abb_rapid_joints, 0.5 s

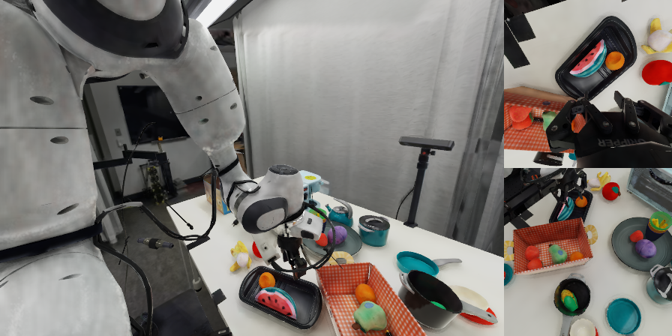R joints 15 7 -5 -153 20 167 9, 447 71 113, 12 9 -99, 28 95 13, 62. Camera 110 -280 590, 52 80 -29, 82 -56 -9
MoveAbsJ [14.8,6.6,-4.5,-152.6,19.5,167.5,8.8], vmax, fine, tool0;
g_MoveTo 61.8;

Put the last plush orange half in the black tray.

MoveAbsJ [10.2,5.3,-8.1,-149.3,29.0,166.9,17.2], vmax, fine, tool0;
g_MoveTo 61.5;
